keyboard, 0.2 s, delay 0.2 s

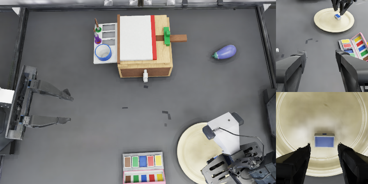R 213 639 5, -5 99 13, 90 -1 43, 36. L -160 464 111, 95 31 -7, -8 1 -100, 40. Camera 679, -1 95 30, 100 1 0

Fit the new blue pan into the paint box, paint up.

R> d1 f5 x1
